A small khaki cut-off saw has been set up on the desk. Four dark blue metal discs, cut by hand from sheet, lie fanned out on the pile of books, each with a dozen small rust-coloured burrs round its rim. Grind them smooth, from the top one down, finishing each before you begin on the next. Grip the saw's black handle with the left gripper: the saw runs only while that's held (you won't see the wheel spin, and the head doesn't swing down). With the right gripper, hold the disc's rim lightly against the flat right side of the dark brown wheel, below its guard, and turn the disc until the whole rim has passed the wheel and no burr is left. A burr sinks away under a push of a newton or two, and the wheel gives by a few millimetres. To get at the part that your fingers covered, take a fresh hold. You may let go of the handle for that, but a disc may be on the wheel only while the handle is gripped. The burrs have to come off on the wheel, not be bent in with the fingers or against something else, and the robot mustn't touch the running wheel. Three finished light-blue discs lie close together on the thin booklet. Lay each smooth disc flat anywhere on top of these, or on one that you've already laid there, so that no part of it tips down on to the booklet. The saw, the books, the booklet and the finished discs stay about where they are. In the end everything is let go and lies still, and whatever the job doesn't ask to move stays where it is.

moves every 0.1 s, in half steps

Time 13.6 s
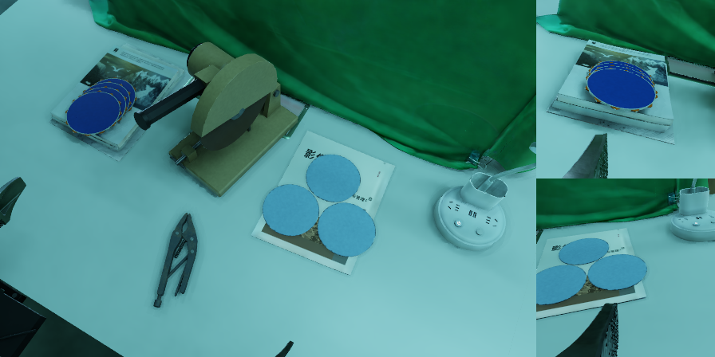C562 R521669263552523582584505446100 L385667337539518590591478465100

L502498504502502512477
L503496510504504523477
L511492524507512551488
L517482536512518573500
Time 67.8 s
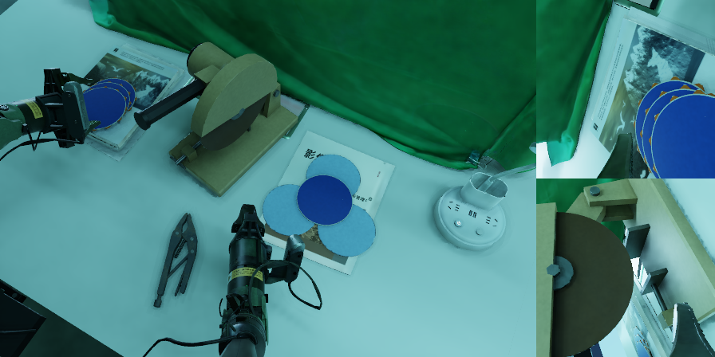C562 R488682329494534594490593466027 L410676384539558571499578437075

R353448452527464524500 L413542495536512542500
R365452448525464525500 L436524496525506530500
R399462457518472520500 L467506498515502515500
R426472465511478517500 L487496500508502507500
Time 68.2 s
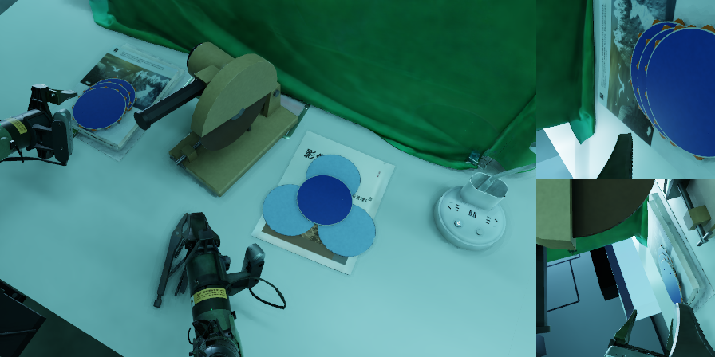C562 R468674322474520595485596476027 L400681383533555576482583448075

R459486479506488511500 L496492500
R477496487501494506500 L498492501
R487500493 L498492501
R490502494 L500494500
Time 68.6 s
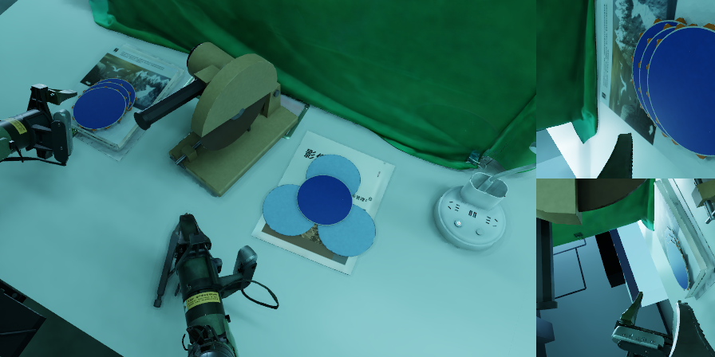C562 R465672320471517594483596478027 L400680383533555577482584448075

R494504497 L500494500
R494506497
R495506496
R498504496
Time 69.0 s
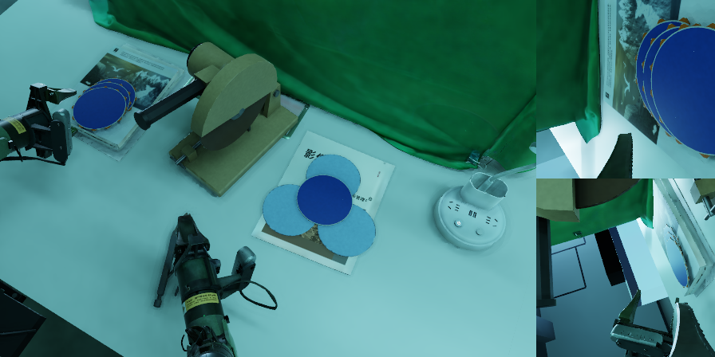C562 R464673320470517594483596477027 L400680383534554577482584449075

hold
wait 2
L504500516
L509500534
L524502578500498500500
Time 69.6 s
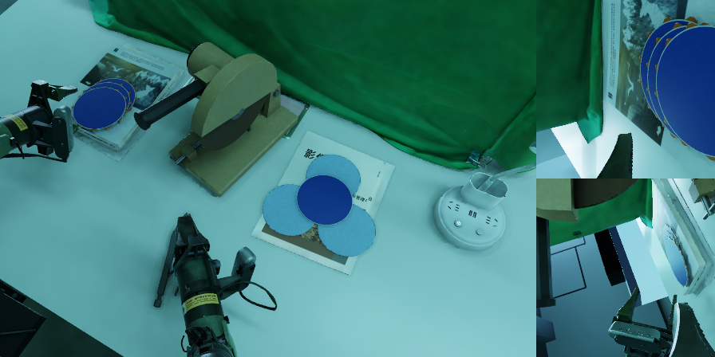C562 R464673320470517594482596477027 L401679386534554577482584449075

L535504615
L542512644498496501500
L544522656
L541532637496496502500
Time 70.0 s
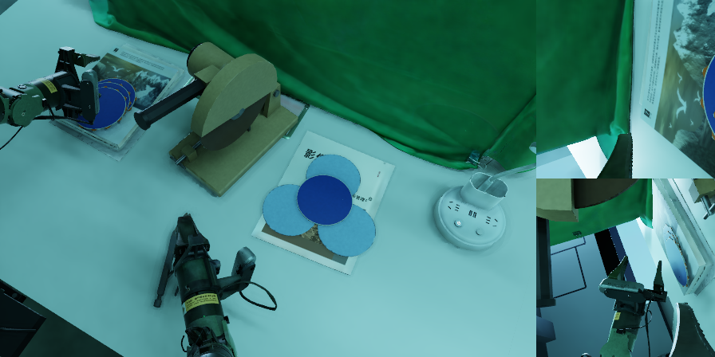C562 R464673320470517594482596477027 L408681409533552579483585450075

L533540614
L519542569
L509542538
L502538512
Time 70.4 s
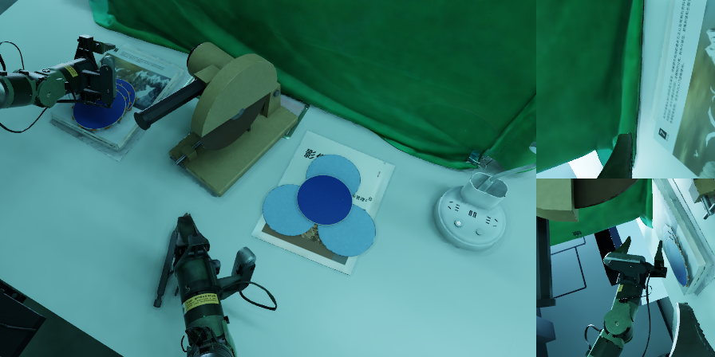C562 R464673320470517594482596477027 L411686421531554578483584449075

L499532503
L500520500
L500516500
L498514492
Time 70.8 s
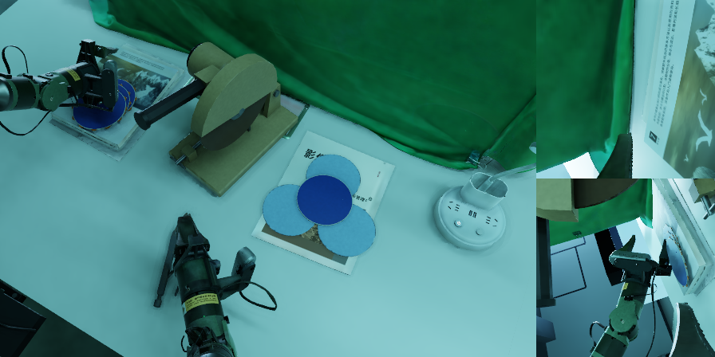C562 R464673320470517594482596477027 L411689421531554578483584449075

L497512486
L492514468
L488514452
L487516450
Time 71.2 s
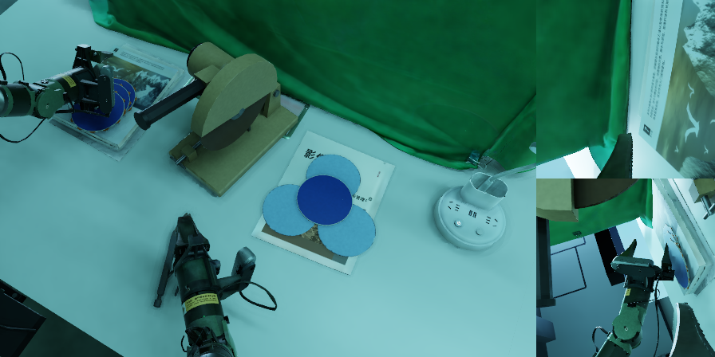C562 R464673320470517594482596477027 L409689417531552579484585450075

L489518454
L493516458
L494516460
L498504476
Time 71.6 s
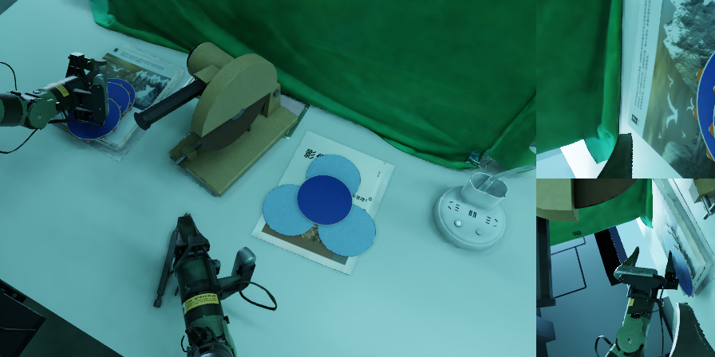C562 R464673320470517594482596477027 L407689411531552580484585451075

L505492493
L506484499
L507478501
L497470474498502501494
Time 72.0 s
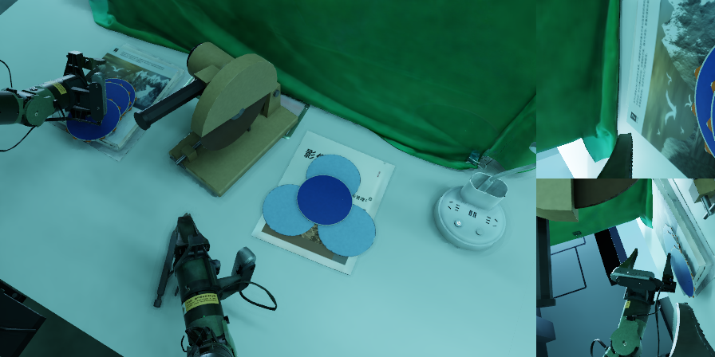C562 R464673320470517594482596477027 L407687410531554579483584449075

L490466448500502500494
L471478397498504501500
L460494360497504504500
L458512352
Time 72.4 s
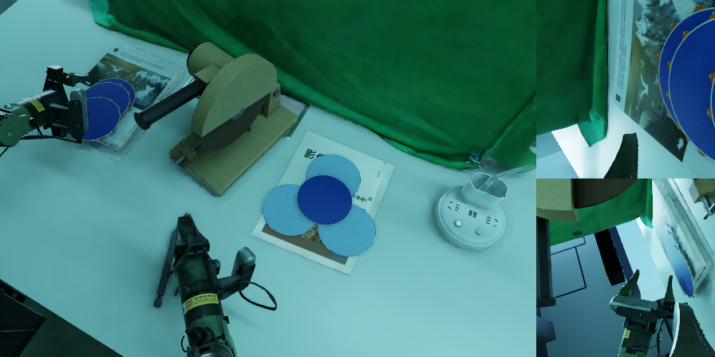C562 R464673320470517594482596477027 L401683393531555578482584448071

L461518362505504504500
L473528408512502500500
L485536447517502498500
L498530483518502495500
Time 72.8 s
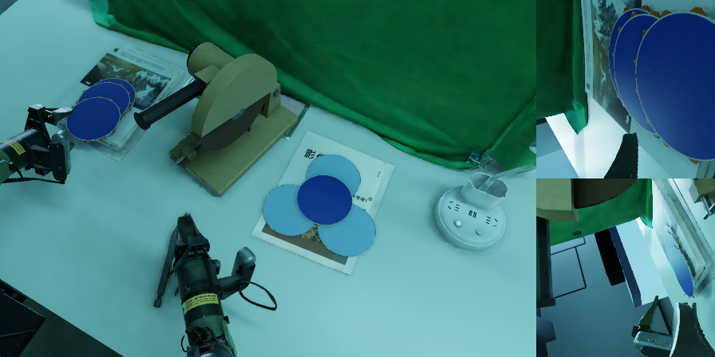C562 R464673320470517594482596477027 L396688378531551580482586453071

L506524499513502495500
L508514502507502496500
L505508502
L506508499
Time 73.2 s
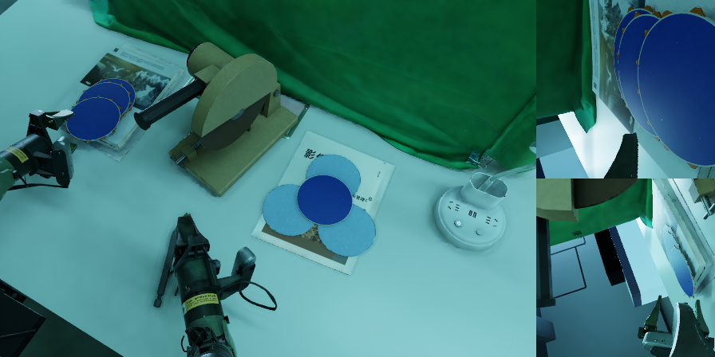C562 R464673320470517594482596477027 L397690378532546583483589458071

L504508498
L504508498
L504508498
L504506498
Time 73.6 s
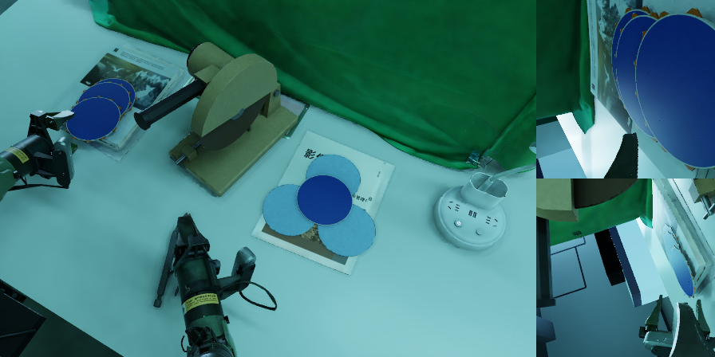C562 R464673320470517594482596477027 L397690378532546583483589457071

L504504498
hold
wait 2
L503502505
L503506510
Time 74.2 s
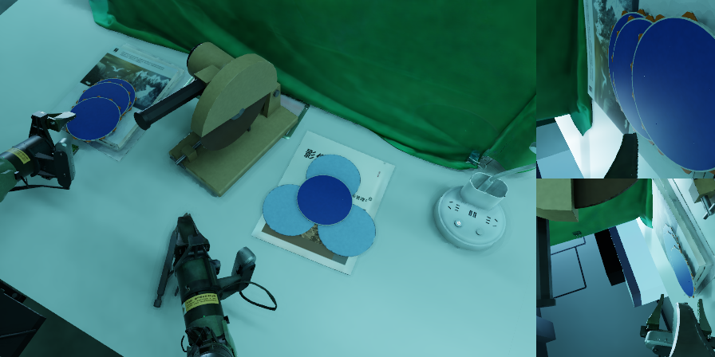C562 R464673320470517594482596477027 L397691378533547582483588456071

L508510523
L513510536
L515508544
L515510544
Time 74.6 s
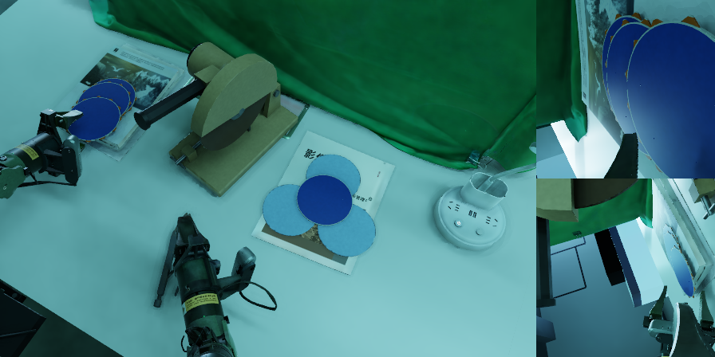C562 R464673320470517594482596477027 L399694381533548581482588456071

L510506535
L508502527
L503494519504500498493
L500490512504500498493
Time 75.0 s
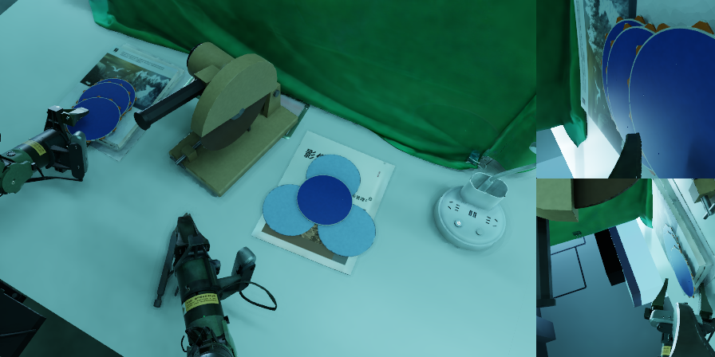C562 R464673320470517594482596477027 L401696385533548581482588456066

L498484505508500498485
L496480502510498497488
L493478499513498495478
L492476498516498496483
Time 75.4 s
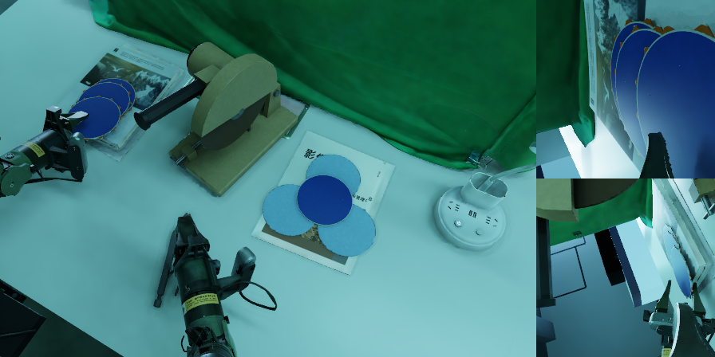C562 R464673320470517594482596477027 L401694385535544583483590460042

L493474499519498494475
L495474503521498493482
L496478505519498492480
L497478506517498493487
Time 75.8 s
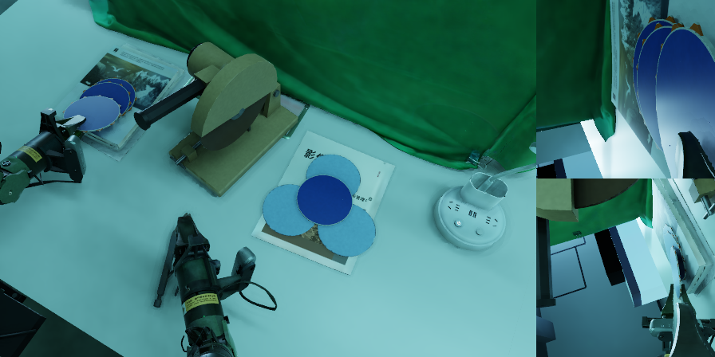C562 R464673320470517594482596477027 L400692384536534587487594468012

L496484505511498496485
L496488505506498499491
L495494503
L496494505
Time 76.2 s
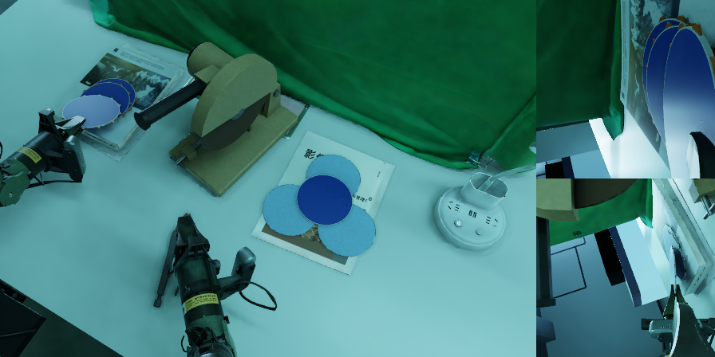C562 R464673320470517594482596477027 L400691384536532588488595471003

L497494504
L496484502
L496474500
L516462487501508497498
L536454474500516496498
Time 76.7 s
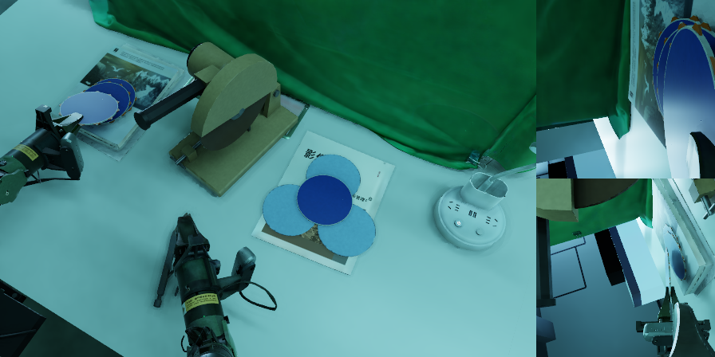C562 R464673320470517594482596477027 L400688384536531588488595472003

L579458448498534492498
L614462429496548489498
L638470407495562487498
L647474390494568485498
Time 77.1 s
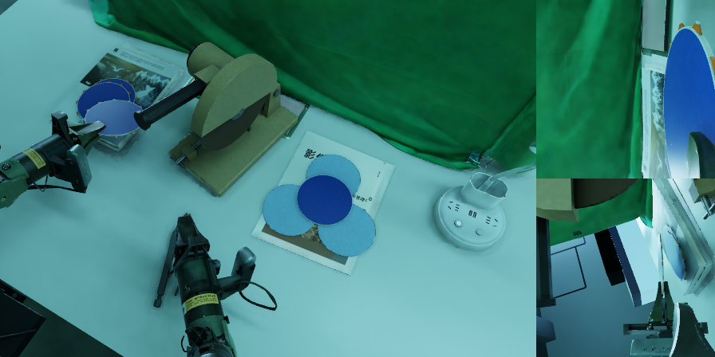C562 R464673320470517594482596477027 L419681372562529573487595473003

L645476373492572486498
L637474364492572486498
L620470364493568488498
L603468371493562488498
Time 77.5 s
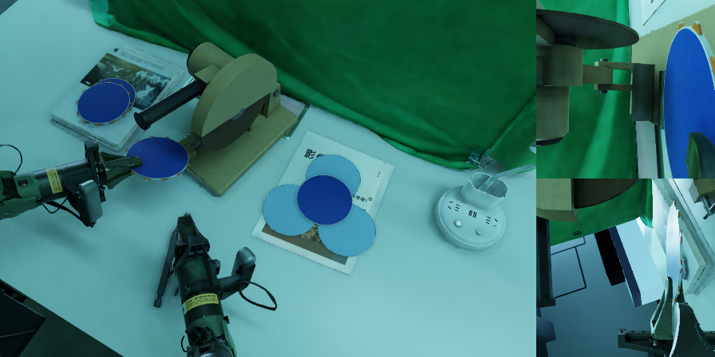C562 R464673320470517594482596477027 L441679350587527541482595474003

L573470401495548491498
L550476429496534493498
L527480465500518496498
L514484488501508497498
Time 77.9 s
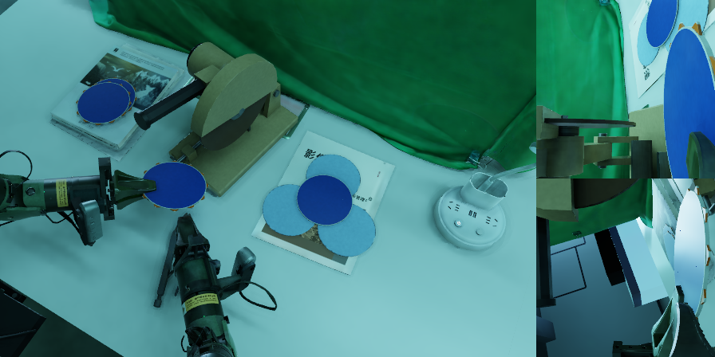C562 R464673320470517594482596477027 L449678339594526523480595475003

L507486501
L506486503
L505486504
L505486504
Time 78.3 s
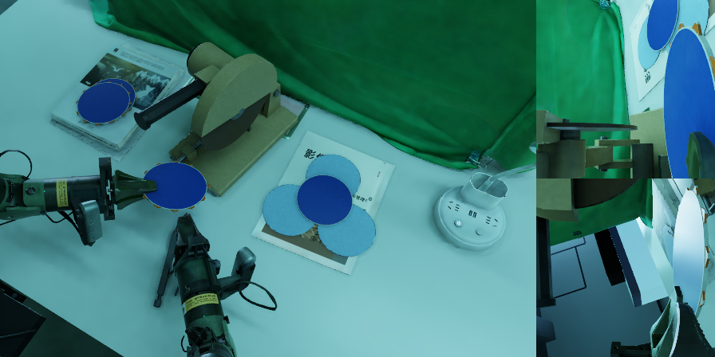C562 R464673320470517594482596477027 L449677338594525522480595475003

L505490504
L504494503
hold
hold
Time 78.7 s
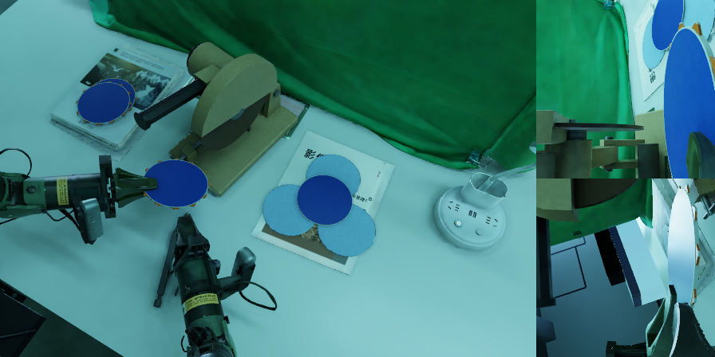C562 R464673320470517594482596477027 L449676339594525522481595475003

hold
hold
R498502508
R495502516
R489504538
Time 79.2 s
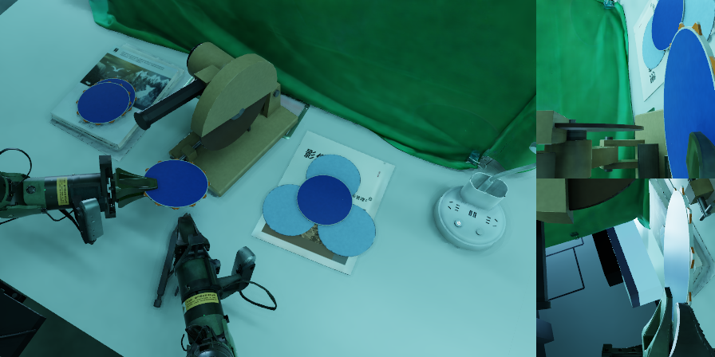C562 R464674321470518594483595476027 L449676339594525522481595475003

R485504556
R482506562
R482510560
R486510546
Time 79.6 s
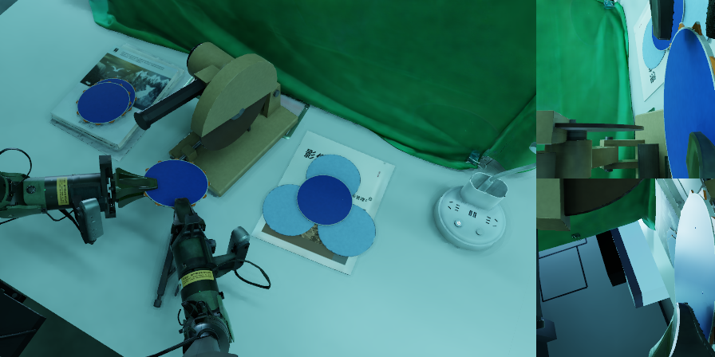C562 R462675329470517594482596477027 L449676339594525522481595475003

R491508534
R494504519
R497502511
R498502505498500501473
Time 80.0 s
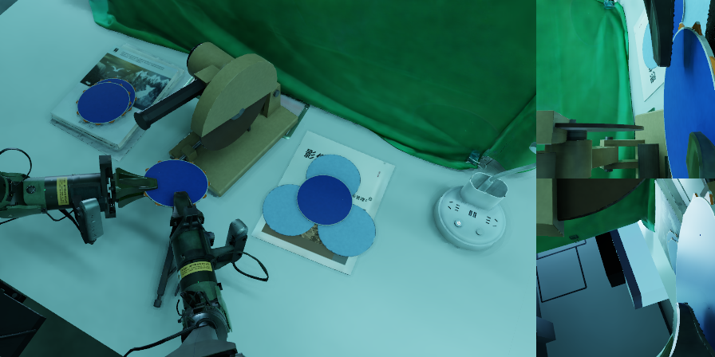C562 R461676333470517594482596477020 L449676339594525522481595475003

R498502505498500501473
R498500505498500501487
R498500505
R498500505
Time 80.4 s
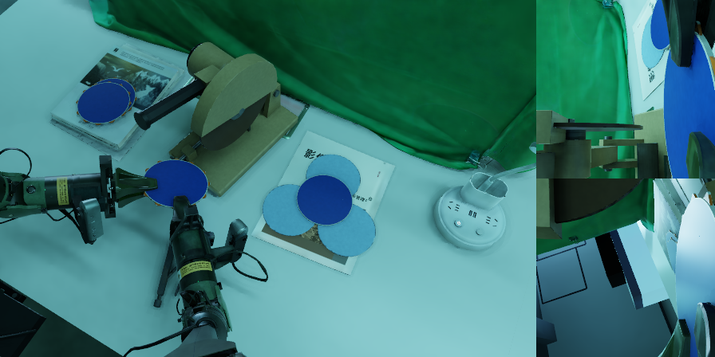C562 R461676333470517594481595476003 L449676339594525522480595476003

R497498504
R499498503 L499498498501500497524
L501498497501500497524
L501500497500500500516
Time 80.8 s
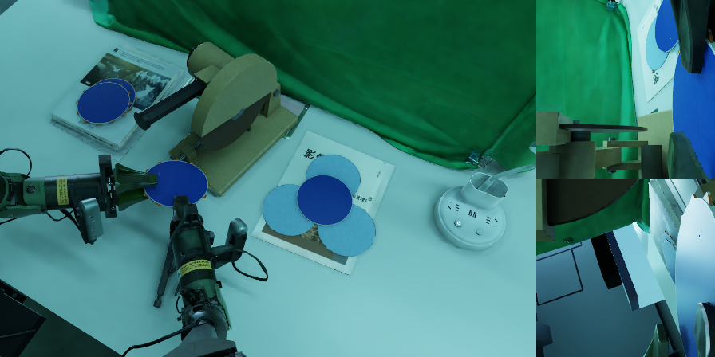C562 R461677333470519593482595475003 L450675339595523522482595476024

R500494500 L498506501
R500492500 L496506502
R500492500 L496508502
R500492500 L496508502
R498492501 L487504500
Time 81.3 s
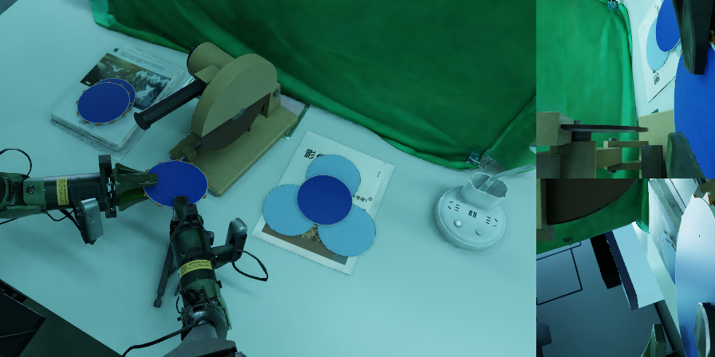C562 R460677333470519593483595475003 L450675339595524522482595476025

R500494500 L477500499
R500496500 L459494491495498503500
L446490480491498505500
L450488475475490509531
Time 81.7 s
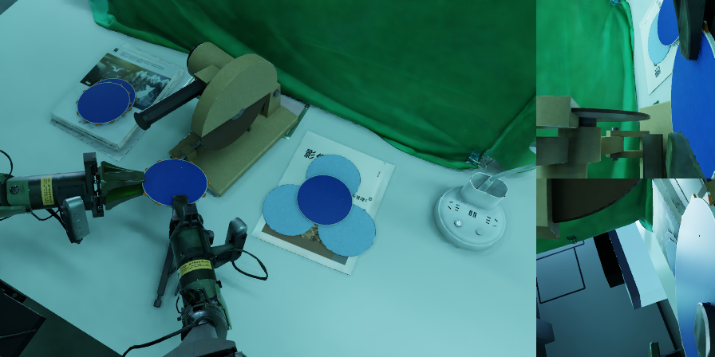C562 R460676333470518594482595476003 L444672338594524524482595474031

L462488475462484514531
R510498493500506496498 L476480493441466514518
R519496485502512492498 L486470508430450513500
R549494460501528481498 L493448529422432504500
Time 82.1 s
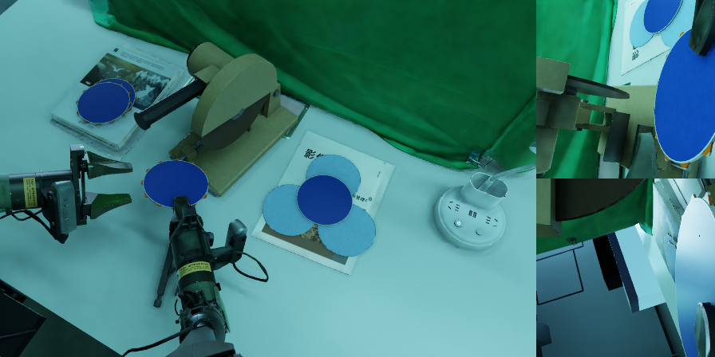C562 R462676332473518595485596477003 L440666336587538532485581444055

R576492438502540474498 L494434540418418497500
R604488444501556465498 L496434534422420490500
R580490468500542475498 L496444525440434487500
R589488479501548472498 L496434523441428480500
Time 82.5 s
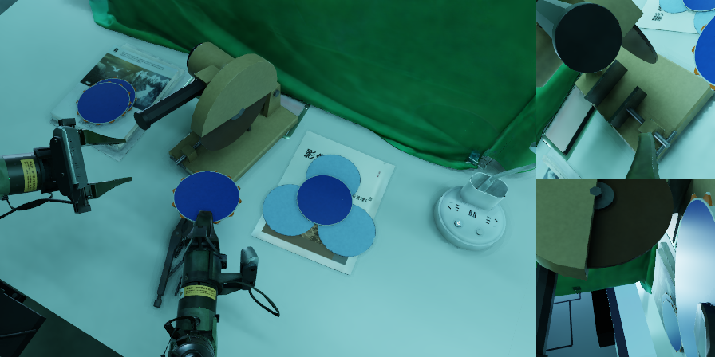C562 R475674325500519598496598481003 L441655340573550547519552417055

R591478525503558476498 L501412515439418472500
R603468567505574477498 L505394509430406463500
R601472609505582488498 L515414510434412470500
R594484626503586496498 L522436515441424480500
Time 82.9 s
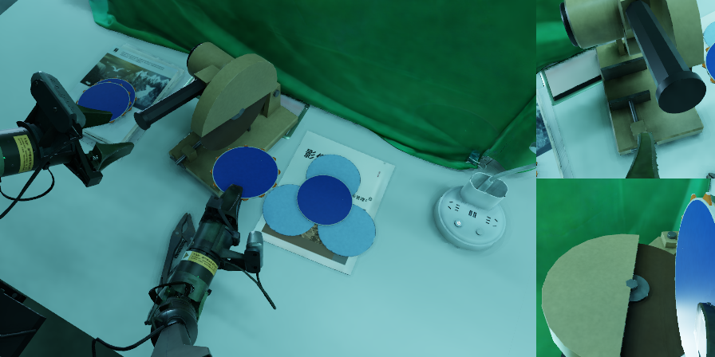C562 R489669339539513591500599486003 L444637341557556559565514425055

R577510613497576506498 L542478536453450498500
R563532595492568511498 L560506556462472514500
R531540570491546512498 L568532575472492520500
R505538554493530513498 L566546583478500519500
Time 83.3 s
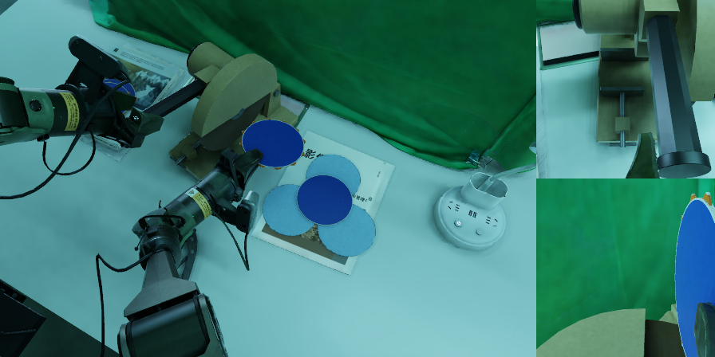C562 R498672355567517573490599486003 L455637350545571554577500436055

R491526534498514508498 L552552570486504512500
R486514524500504504498 L541552558493504508500
R489508513 L528540539498504505500
R492504507 L522524529
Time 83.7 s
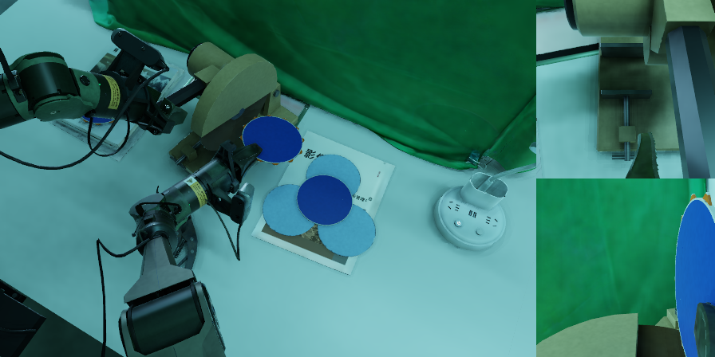C562 R497674359570518569488598487003 L460645358541577549576500435055

R495504503 L516510516
R495504503 L511500512
R495504503 L507498510504502498460
R495504503 L507498510504502498460
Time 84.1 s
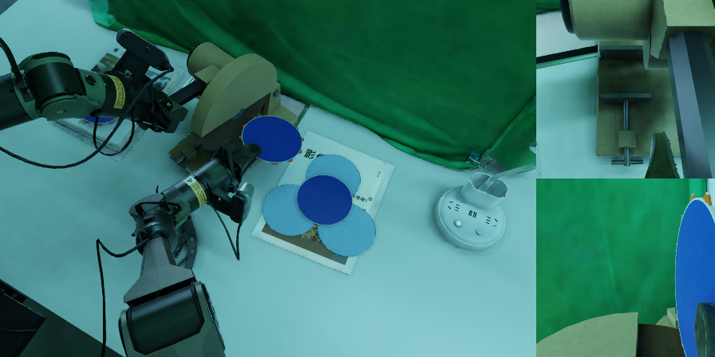C562 R497674359570518569488598487003 L461646359542576549576501435033

R496504502 L505500509504502498460
R496504502 L507500508502502499477
R498502501 L507500508502500499477
L506500506502500499477
L506500506
L506500506
L506500506
L505500504
L506498503
